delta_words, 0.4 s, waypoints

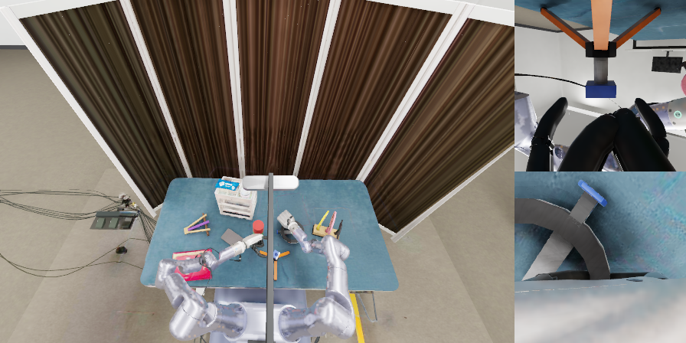R 176 1266 576, 5 100 0, -62 3 78, 17, tips -12 98 109, -31 110 139, -31 74 86, -43 74 67, -58 71 57. L 57 1170 387, 85 18 -50, 51 0 86, 70, tips 25 83 132, 44 139 146, 34 77 77, 47 83 63, 62 81 51. Camera 1289, 0 79 62, 100 0 0

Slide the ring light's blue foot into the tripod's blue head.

R left 1 up 2 away 1 tipaway 0 close 17i500499500 L right 0 tipaway 0 close 3t500500500i500500500
